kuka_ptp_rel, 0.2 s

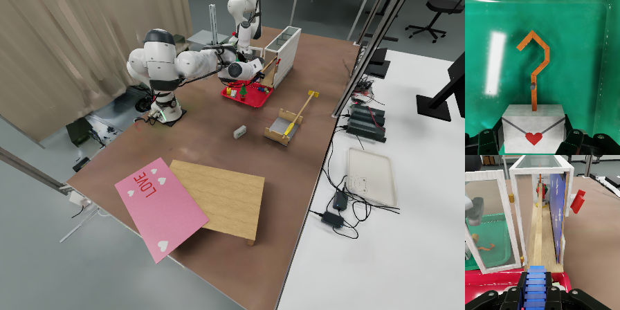R joints -46 59 77 -142 -1 182 -76, 437 -88 194, 5 86 -51, 100 -5 1, 24. L joints -41 15 -20 -152 4 164 -74, 181 158 17, -7 -1 -100, 18 -98 0, 65. Camera 846 -1158 864, -30 51 -81, 87 48 -2

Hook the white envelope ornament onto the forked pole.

R: PTP_REL {A1 -0.13, A2 -0.31, A3 0.14, A4 0.04, A5 0.15, A6 -0.31, A7 0.24}
R: GRIP(0.4)
L: PTP_REL {A1 1.77, A2 -7.64, A3 -3.19, A4 -0.35, A5 -6.95, A6 -6.85, A7 4.51}
L: GRIP(24.5)
